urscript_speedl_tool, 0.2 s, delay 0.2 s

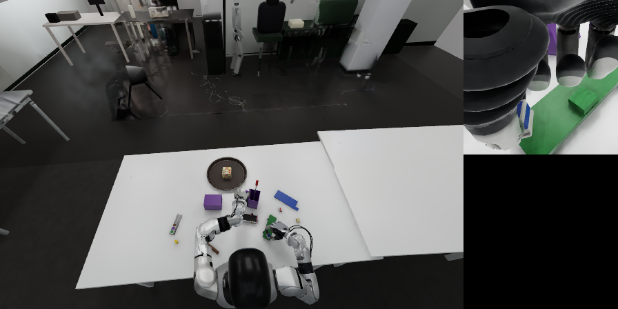R 174 1015 300, -45 87 -20, 43 1 -90, 18, tips -6 -84 129, -7 -115 130, 4 -79 86, 19 -84 84, 33 -87 74. L 46 938 446, 0 100 3, 18 -3 98, 54, tips -16 65 137, -17 133 134, -1 79 85, 14 83 83, 28 83 77. Camera 1062, -1 77 64, 100 2 0

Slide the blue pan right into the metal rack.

speedl(in_tool([-0.040, -0.078, 0.030, -0.10, 0.06, -0.16]), a=5) # right
rq_move(255) # right
set_thumb([0.000, 0.000, 0.000]) # right
set_index([0.000, 0.000, 0.000]) # right
set_middle([0.000, 0.000, 0.000]) # right
set_ring([0.000, 0.000, 0.000]) # right
set_little([0.000, 0.000, 0.000]) # right
speedl(in_tool([0.000, 0.000, 0.000, 0.00, 0.00, 0.00]), a=5) # left
rq_move(85) # left
set_thumb([0.000, 0.000, 0.000]) # left
set_index([0.000, 0.000, 0.000]) # left
set_middle([0.000, 0.000, 0.000]) # left
set_ring([0.000, 0.000, 0.000]) # left
set_little([0.000, 0.000, 0.000]) # left
